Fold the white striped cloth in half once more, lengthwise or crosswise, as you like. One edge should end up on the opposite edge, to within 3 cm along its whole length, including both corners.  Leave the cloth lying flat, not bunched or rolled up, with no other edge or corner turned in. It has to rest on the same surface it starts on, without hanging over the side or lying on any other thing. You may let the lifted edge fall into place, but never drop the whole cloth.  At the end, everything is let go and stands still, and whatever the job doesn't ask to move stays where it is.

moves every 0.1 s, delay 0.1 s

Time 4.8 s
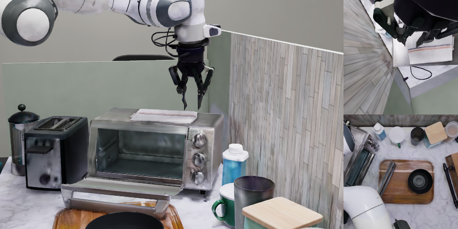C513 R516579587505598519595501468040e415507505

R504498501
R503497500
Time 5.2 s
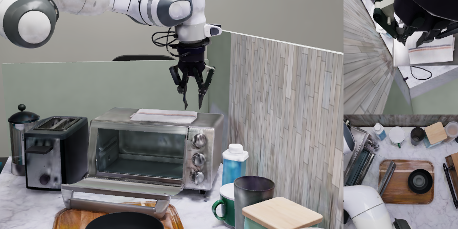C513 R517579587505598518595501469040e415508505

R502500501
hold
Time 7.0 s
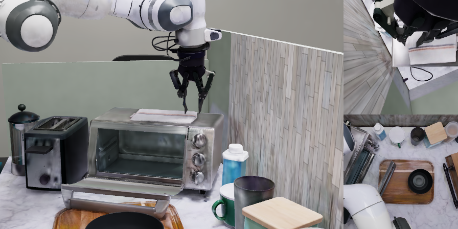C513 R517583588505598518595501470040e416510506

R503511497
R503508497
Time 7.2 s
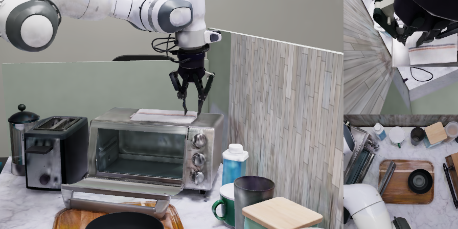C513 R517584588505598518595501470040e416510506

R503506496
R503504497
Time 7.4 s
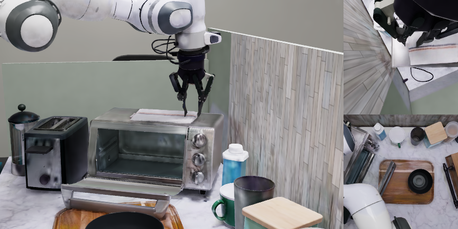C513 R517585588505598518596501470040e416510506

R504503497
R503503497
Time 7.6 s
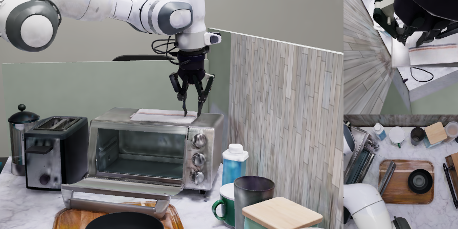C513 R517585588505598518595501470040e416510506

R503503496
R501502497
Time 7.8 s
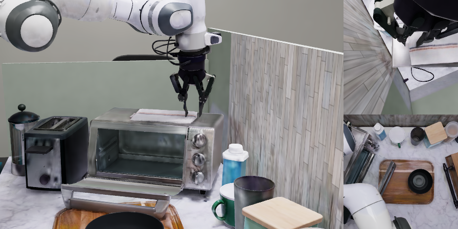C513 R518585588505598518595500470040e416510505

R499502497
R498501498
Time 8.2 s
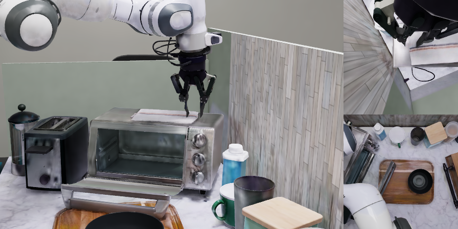C513 R518585588506598518595500470040e416510505

R498501498
R498501499
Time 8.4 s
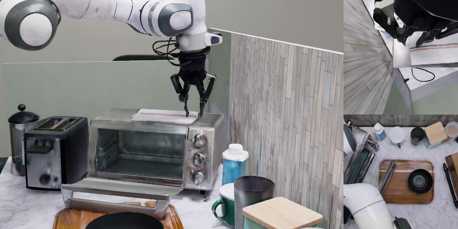C513 R518585588506598518595500470040e416509505

R498501499
R498501500
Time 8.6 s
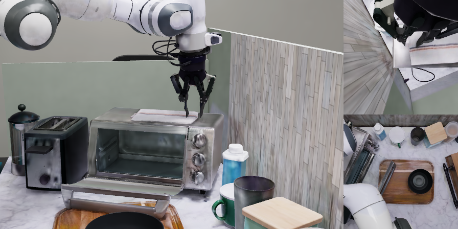C513 R518585587506598518595500470040e416509505

hold
hold
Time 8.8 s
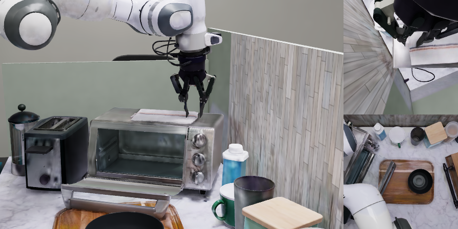C513 R518585587506598518595500470040e416509505

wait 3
R499501500500500501460
R499501500500500501460
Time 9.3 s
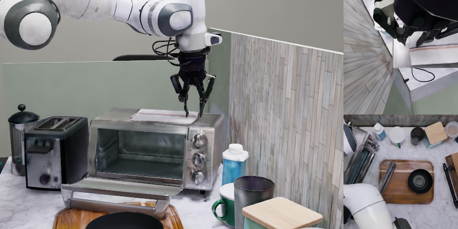C513 R518585587506598518595500470040e416509505

R499501500500500501460
R501502501500501500476
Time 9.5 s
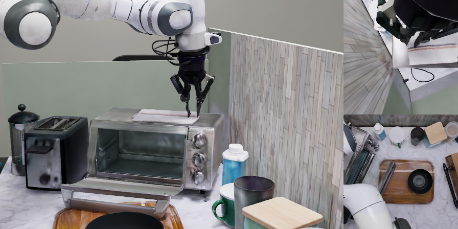C513 R517585587506598518595500470017e416509505

R501503502500501500492
R502502502501501500492
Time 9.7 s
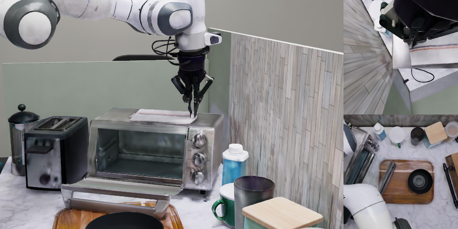C513 R517585587505598518595500470009e416509505

R502502503501501500492
R502501503
R502501503
R502501503
R502501503
R502501503
R502501503
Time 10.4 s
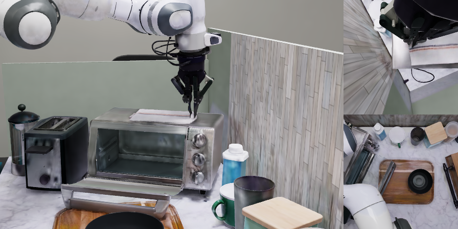C513 R517585587505598518595500469009e416509505

R502501503
R502501503
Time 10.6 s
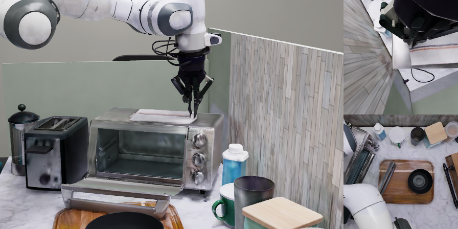C513 R517585587505598518595500469009e416509505

R502501502
R501501502
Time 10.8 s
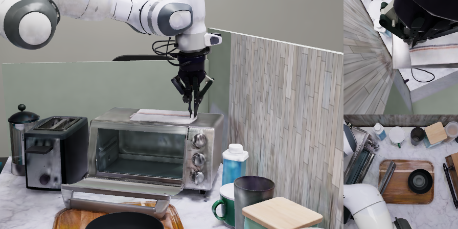C513 R517585587505598518595500469009e416509505

R501500502
hold
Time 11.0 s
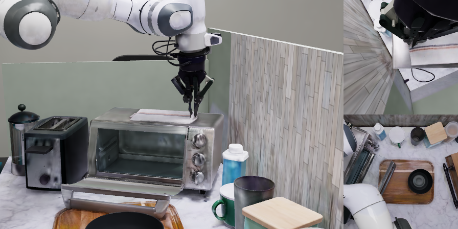C513 R518585587506598518595500469009e416509505

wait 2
R499489502
R497477502
R491459503502499499492
R484443503503498499492
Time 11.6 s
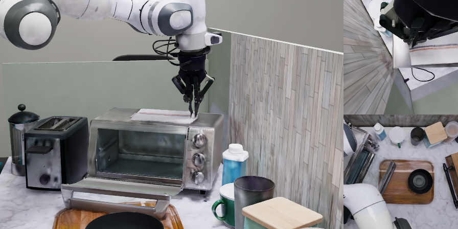C513 R518585588506598519595500469009e416509505

R469431504504497497492
R455424503503496495492
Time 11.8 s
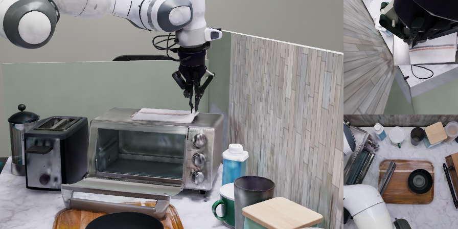C513 R518580590507597521595500469009e415507504

R458440498501496496492
R452453494499496494492
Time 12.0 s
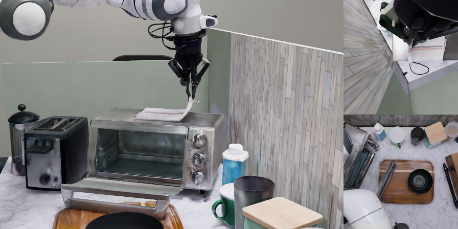C513 R515570592509597524595499470009e412503503

R449466493498497493492
R446472494498497491492
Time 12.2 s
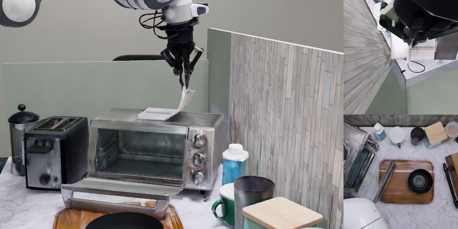C513 R510564593512596525596496472009e407496501

R453479492498498493492
R450484490496498489492
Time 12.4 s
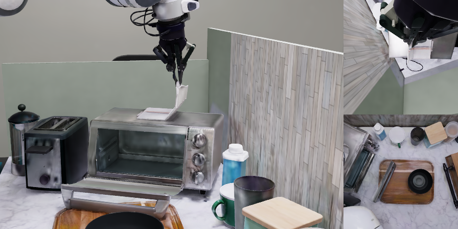C513 R505561595514595526596493473009e402491499

R448488490494499486492
R444492491493499482492
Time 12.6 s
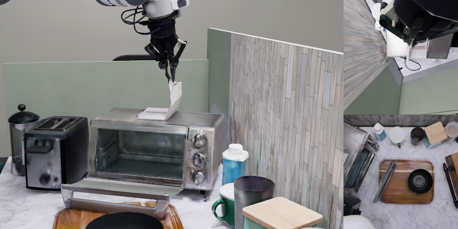C513 R500560597518595527596490474009e397487498

R452493488493499485492
R452499487492499484492
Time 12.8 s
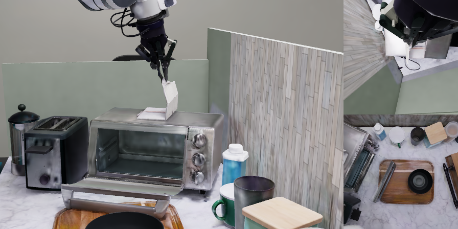C513 R493560599524594526595483474009e391483496

R455504485492500482492
R458508486492500480492
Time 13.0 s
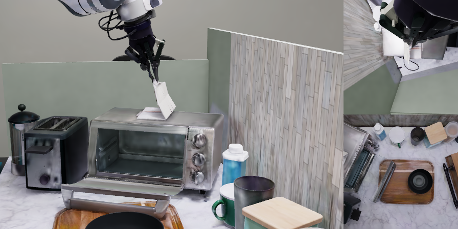C513 R488561600530592524594477474009e386480495

R456516488492499478492
R458519488492498477492
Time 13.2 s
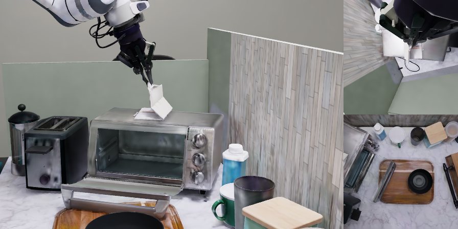C513 R483564600538590521591468474009e382478494

R465515486493498480492
R471513485493497481492
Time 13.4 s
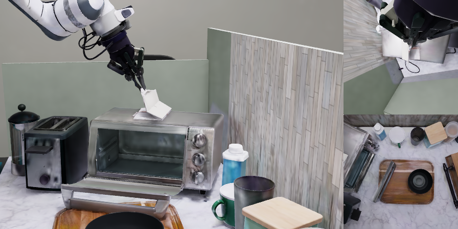C513 R477569601547586519587458475009e378477494

R480508485493496481492
R485504485494496481492
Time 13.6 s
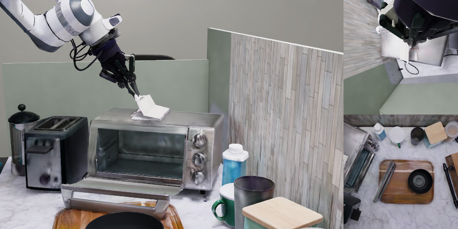C513 R473574601553583517584451477009e377476494

R487501486494497484492
R489498487495497485492
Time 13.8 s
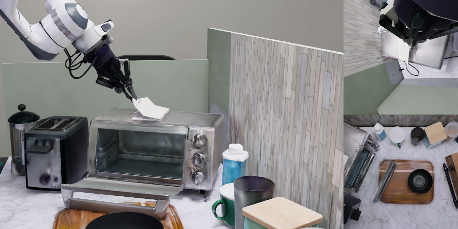C513 R472577601558580516581445479009e376476494

R493495488495497486492
R495493488495498487492
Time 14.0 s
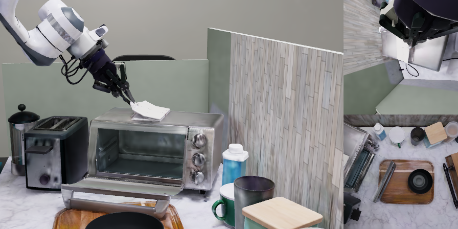C513 R470579601562577516578441481009e376476495

R496493488495499487492
R496494489494499487492
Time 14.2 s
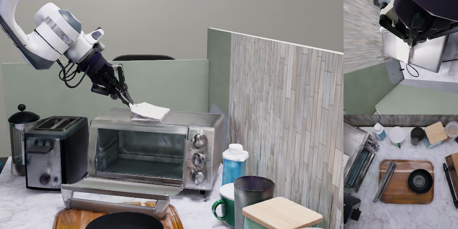C513 R470580601565575516576438482009e375476495

R496495490495498487492
R497494492495498490492
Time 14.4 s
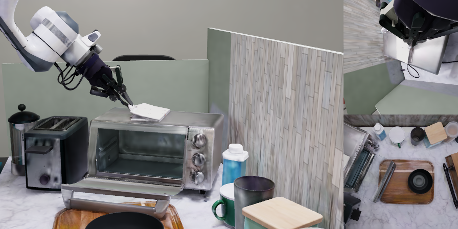C513 R469581600568572514574434483009e375476495

R499492492496499492492
R501489492497499493492
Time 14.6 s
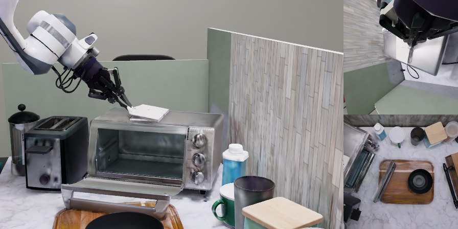C513 R468582600569571514572433485009e375476496

R502486493498499493492
R502486493498499493492
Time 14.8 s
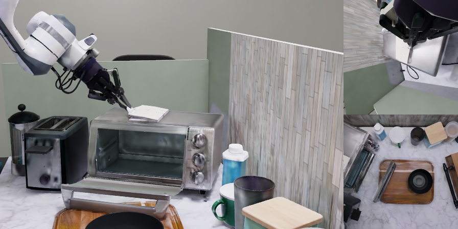C513 R468582600569571513572433485009e375476496

R502486493498499493492
R500487493498499495492
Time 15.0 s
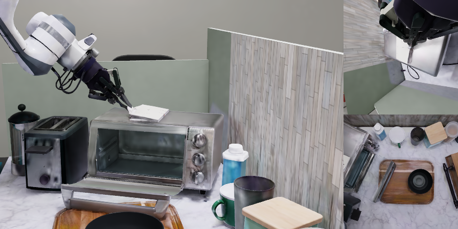C513 R469582600570570513571431485009e375476496

R499489494499499496492
R498491494
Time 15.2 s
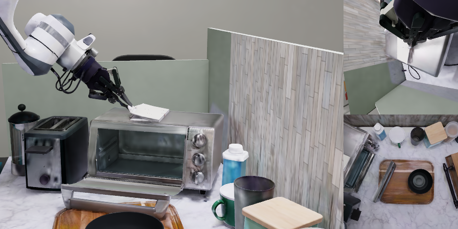C513 R469581599572568513569429486009e375476496

R499494494
R499497495
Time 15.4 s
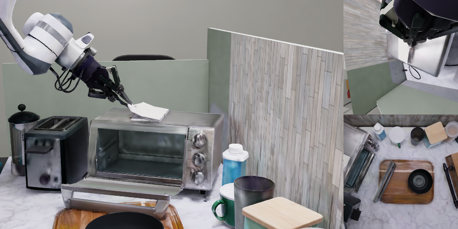C513 R469579599573567513568428487009e374476495

R500500497
hold
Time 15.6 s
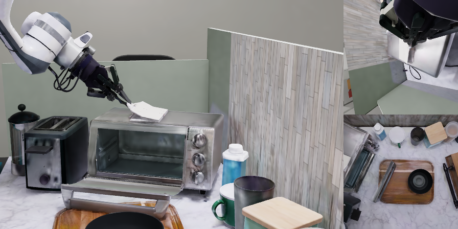C513 R468578598573567513568428487009e373475494

R501502501
R502502501
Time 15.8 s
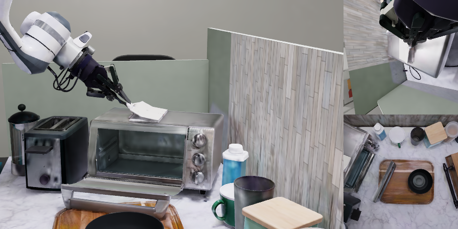C513 R468578597574567513568428487009e373475494

R502502502
R502502502
R501502502
R500502503
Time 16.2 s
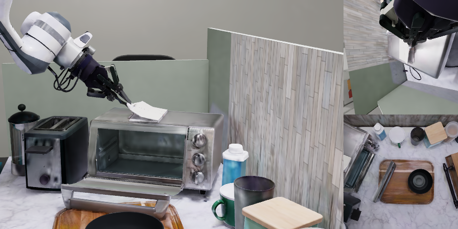C513 R468578597574567513568428487009e373475494

R500502503
R500502503
R501502506500501501492
R501502509500503501492
R502502512500504501492
R503502513500505501492
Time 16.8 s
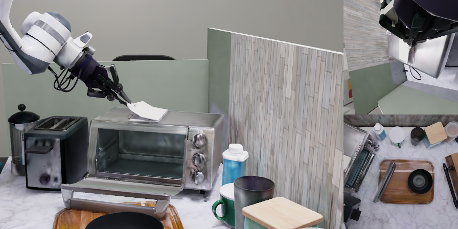C513 R469578598574566513568428486009e373475494

R502502511500504501492
R501503508500503502492
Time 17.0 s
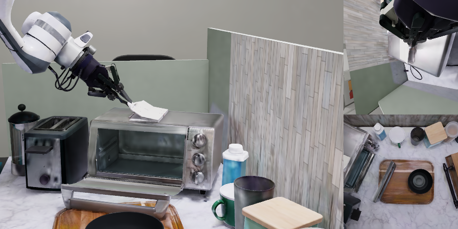C513 R469578599574566512567427485009e374476495

R500503505499503502492
R499502503499502502492
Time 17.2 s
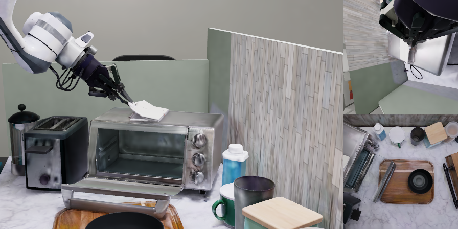C513 R469578600574566512567427485009e375476496

R498502503
R498502503
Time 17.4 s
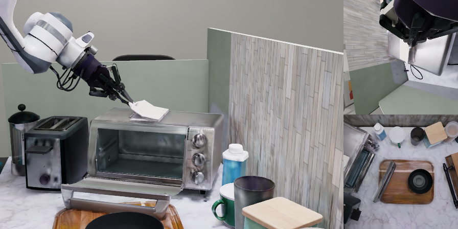C513 R470578600574566511567427485009e375476496

R497502503
R498502502
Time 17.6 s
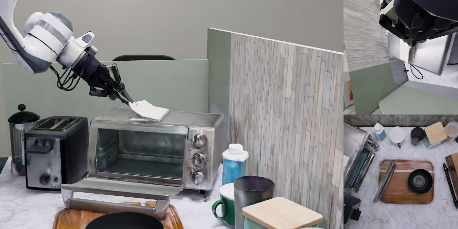C513 R470578600574566511567428484009e375476497

R499502501
hold
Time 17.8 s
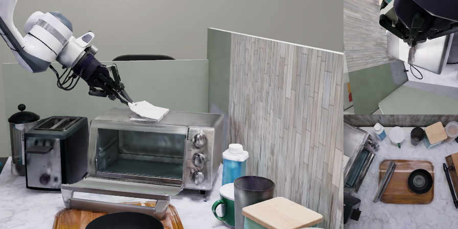C513 R469579601574567510568428483009e375477497

hold
hold
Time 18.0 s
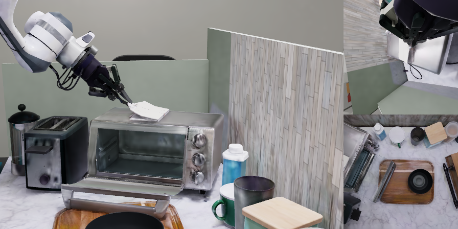C513 R469579601573567510568428484009e375477497

R501499499
hold
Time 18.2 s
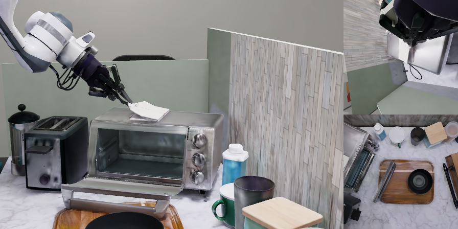C513 R469579601573567510568428484009e375477497

hold
hold
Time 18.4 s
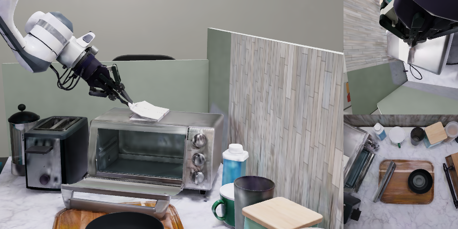C513 R469579601573567509568428484009e376477497

hold
hold
R497498500501500500532
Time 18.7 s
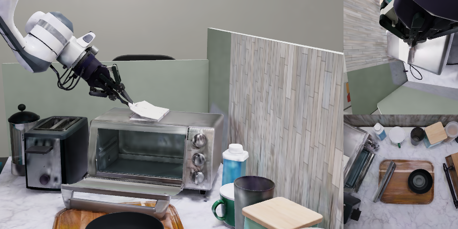C513 R469579601573567509568428484009e376477497

R496497499501500500532
R488487498501500500532
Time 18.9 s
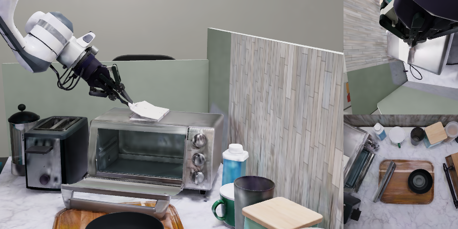C513 R469579601573567509568428484014e375477497

R479477496500500499521
R474460495500500499508
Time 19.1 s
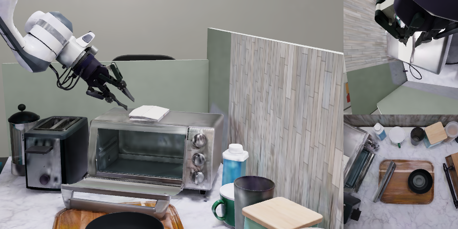C513 R468579601573568510569429484037e375477497

R471446492
R477455489
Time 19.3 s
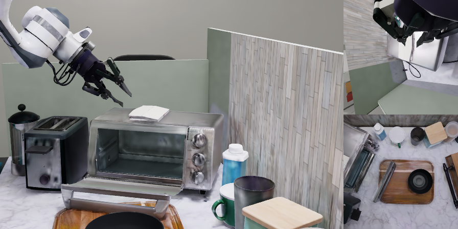C513 R465574602572569510569430484040e372476496

R485469487
R492487487
